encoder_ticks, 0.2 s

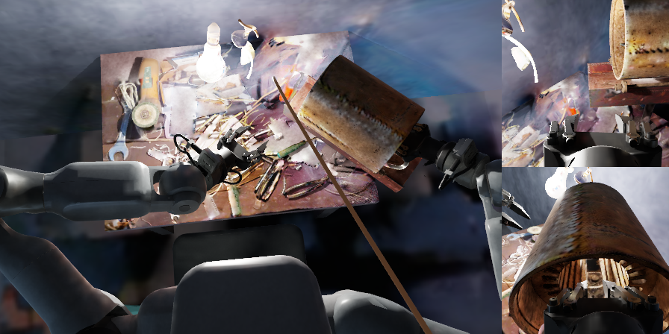R joints 31 -26 -64 111 57 -15 -52, 408 -383 381, 61 56 -56, 73 -67 13, 25. L joints 137 54 -96 -127 -112 10 -42, 429 -91 345, 56 -60 -58, -73 -69 0, 59. Camera 105 -43 1339, 24 -2 -97, -10 -100 0
2404,1754,1321,3314,2695,1876,1457,25,3604,2662,960,598,778,2166,1575,59

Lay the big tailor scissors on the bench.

2406,1754,1322,3314,2699,1877,1455,0,3604,2662,960,598,778,2166,1575,60
